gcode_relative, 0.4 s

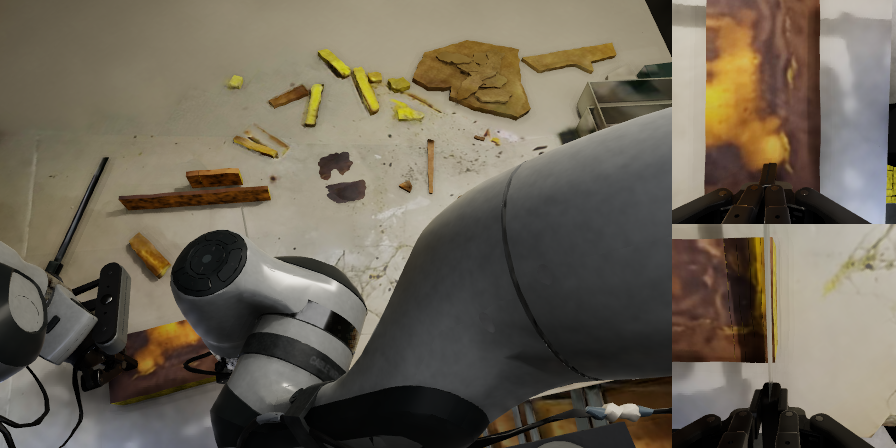R 243 101 73, -16 -1 -99, 6 -100 0, 17. L 307 324 57, -24 -19 -95, -97 -6 25, 0. Camera 147 21 772, 43 -8 -90, -19 -98 0

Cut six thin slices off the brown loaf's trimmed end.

T1 G91 G1 X0.4 Y0.1 Z-8.7 A0.0 B0.0 C0.0 S0.4
T2 G91 G1 X0.0 Y0.0 Z0.0 A0.0 B0.0 C0.0 S0.4
